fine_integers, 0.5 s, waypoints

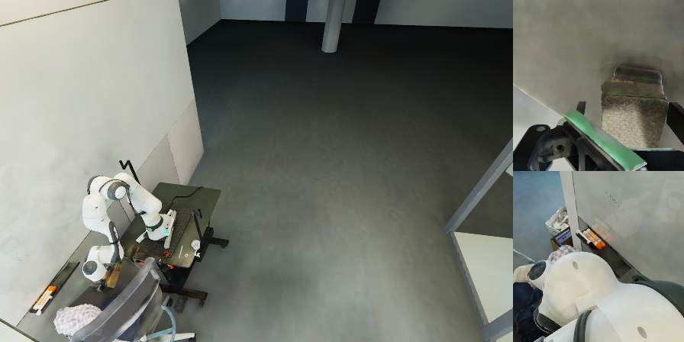R 414 -113 14, -22 -27 -94, 96 14 -26, 78. Camera 980 988 1608, -74 -17 -65, -22 97 0
41379,-11340,1402,19827,23634,-5489,7830

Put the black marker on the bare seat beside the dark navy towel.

43277,-12355,11915,17422,25249,-5752,7822
